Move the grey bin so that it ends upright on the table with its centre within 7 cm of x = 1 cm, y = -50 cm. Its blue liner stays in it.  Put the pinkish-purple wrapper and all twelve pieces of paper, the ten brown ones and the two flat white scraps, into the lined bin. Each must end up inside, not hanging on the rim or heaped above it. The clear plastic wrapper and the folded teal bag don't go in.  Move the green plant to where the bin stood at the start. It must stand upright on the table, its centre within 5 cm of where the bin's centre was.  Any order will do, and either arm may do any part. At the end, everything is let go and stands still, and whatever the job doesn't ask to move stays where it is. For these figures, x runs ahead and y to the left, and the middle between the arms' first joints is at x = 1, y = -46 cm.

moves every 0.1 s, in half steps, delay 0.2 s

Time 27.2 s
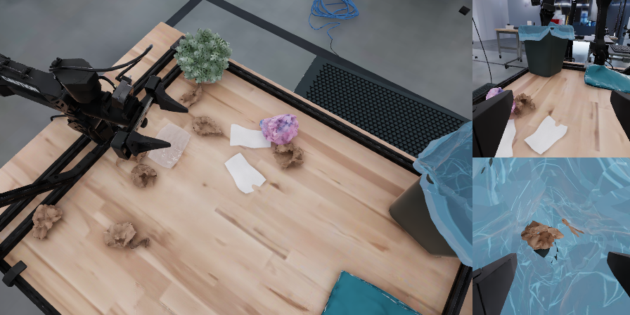C566 R611622297503598518599500484079 L469634327595503468469496405080

hold
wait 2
R496496495502496501500
R482488486508482506500
R466474478514464512500
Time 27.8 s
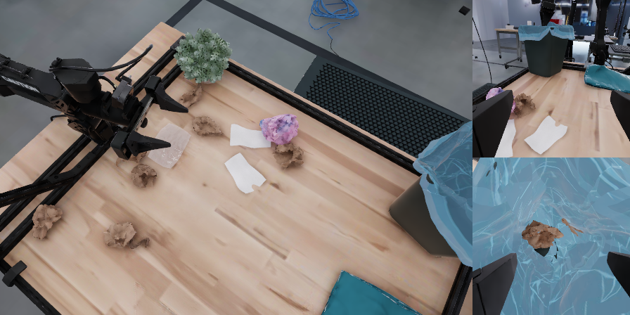C566 R611621297503598518599500484078 L469634327595503468469496405080

R456466471520452514500
R455464468522450514500
R459468470521456511500
R472478481515470505500
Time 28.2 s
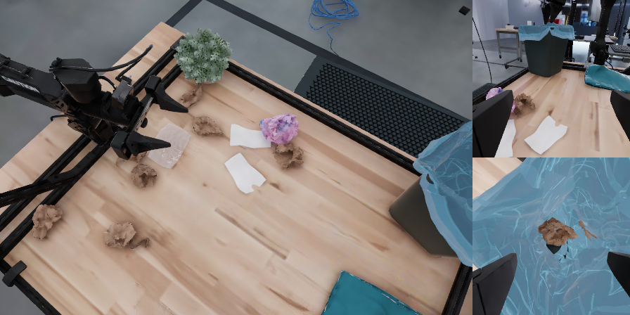C566 R604616293489596527599508509079 L469634327595503468469496405080

R488490492506488501500
R499498497
hold
hold
